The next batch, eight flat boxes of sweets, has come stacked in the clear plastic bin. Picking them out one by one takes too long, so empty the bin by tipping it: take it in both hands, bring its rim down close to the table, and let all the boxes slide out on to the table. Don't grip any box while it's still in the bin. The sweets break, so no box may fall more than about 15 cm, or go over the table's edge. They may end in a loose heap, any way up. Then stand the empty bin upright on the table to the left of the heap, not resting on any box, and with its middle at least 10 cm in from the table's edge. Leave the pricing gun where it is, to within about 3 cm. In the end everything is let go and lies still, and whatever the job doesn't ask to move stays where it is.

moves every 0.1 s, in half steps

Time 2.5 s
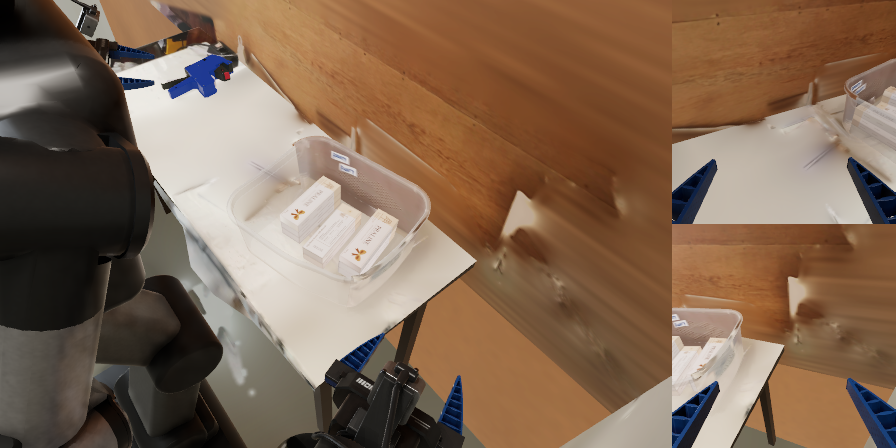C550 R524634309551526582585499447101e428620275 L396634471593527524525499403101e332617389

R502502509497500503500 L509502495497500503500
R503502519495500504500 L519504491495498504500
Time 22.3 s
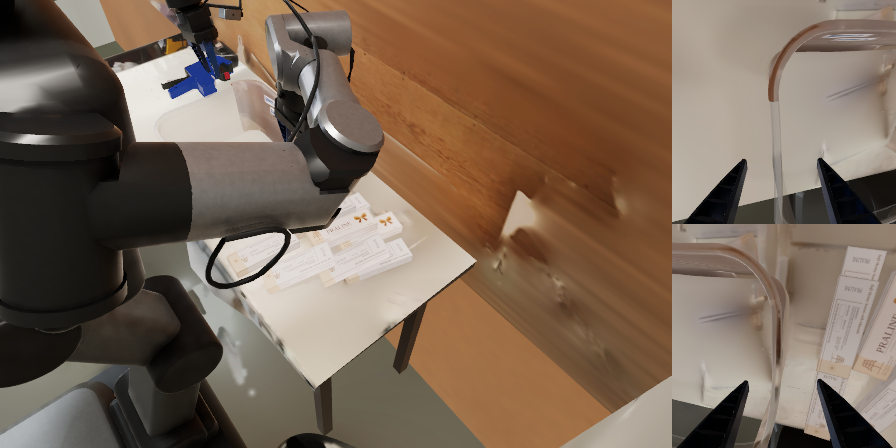C550 R476653425489597521568523431054e495587348 L419653497520597484560475424054e365573462

hold
hold
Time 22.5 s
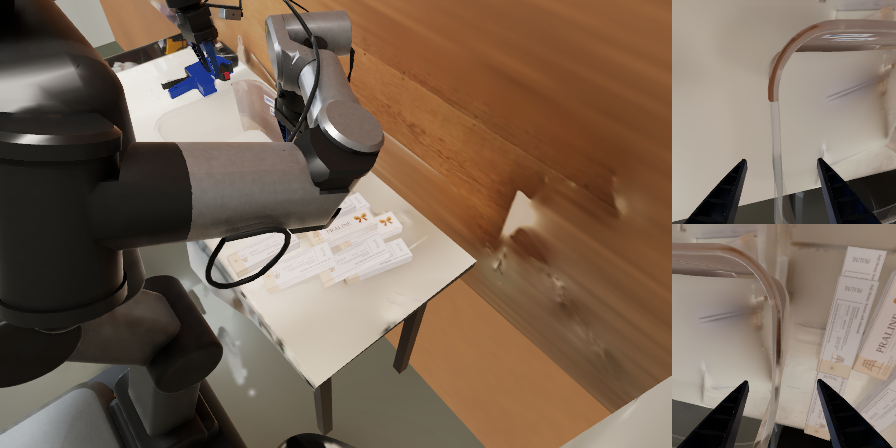C550 R476653425489597521568523431054e495587348 L419653497520597484560475424054e365573462

hold
hold
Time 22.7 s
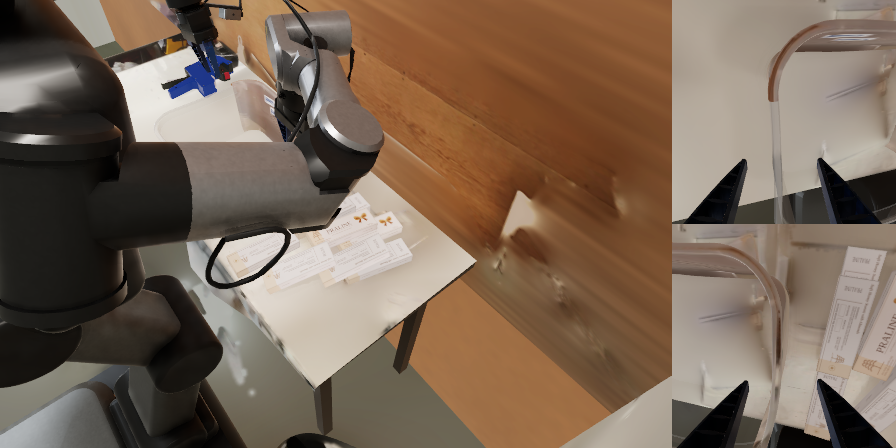C550 R476653425489597521568523431054e495587348 L419653497520597484560475424054e365573462

done
